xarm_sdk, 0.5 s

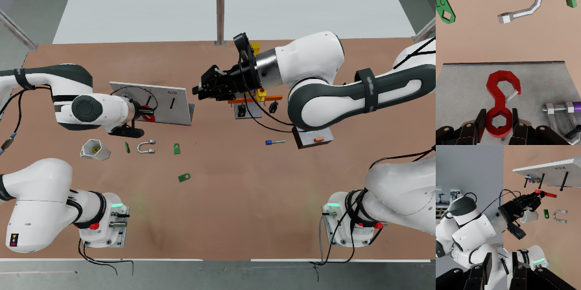R 289 75 456, -3 90 -43, 4 -43 -90, 30. L 390 334 194, 50 -5 -87, 13 99 2, 37. Camera -53 19 935, 36 1 -93, -1 -100 -1
right.set_servo_cartesian([288.5, 75.1, 456.1, -115.7, -1.0, 2.7])
right.set_gripper_position(288)
left.set_servo_cartesian([390.1, 334.4, 194.3, 178.8, 29.9, 172.0])
left.set_gripper_position(356)

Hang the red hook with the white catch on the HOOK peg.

right.set_servo_cartesian([288.6, 75.0, 456.1, -115.7, -1.0, 2.7])
right.set_gripper_position(294)
left.set_servo_cartesian([381.2, 337.3, 201.7, 180.6, 28.4, 173.2])
left.set_gripper_position(0)
